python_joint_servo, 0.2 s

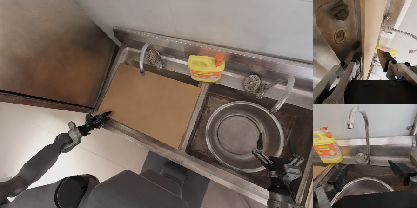R joints -99 65 73 134 39 -34 -24, 419 -334 180, 93 25 -28, 25 -97 -1, 88. L joints 165 -35 -80 -105 -139 36 37, 233 428 47, 79 -49 -37, 43 1 90, 33. Camera 350 -87 863, 4 31 -95, 36 -89 -28
right.servo_j([-1.720, 1.131, 1.267, 2.344, 0.673, -0.592, -0.418])
right.gripper.move(0.088)
left.servo_j([2.878, -0.605, -1.398, -1.833, -2.433, 0.625, 0.638])
left.gripper.move(0.033)

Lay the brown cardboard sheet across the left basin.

left.servo_j([2.887, -0.642, -1.486, -1.879, -2.565, 0.707, 0.366])
left.gripper.move(0.038)
